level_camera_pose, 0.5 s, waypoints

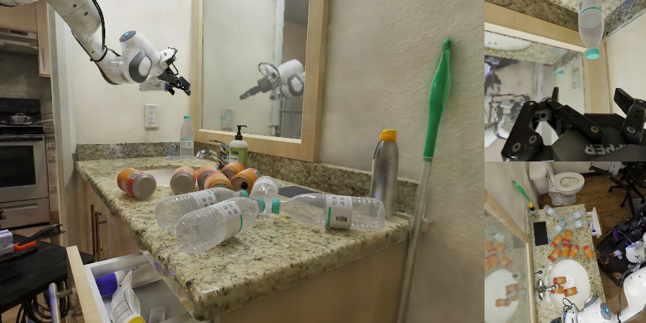R -270 -94 1351, 40 52 75, -88 -3 48, 83. Camera 211, 0 15 99, 100 -3 0
R433476588540552575412497548083

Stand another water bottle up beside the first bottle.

R485492551554566553433496574084
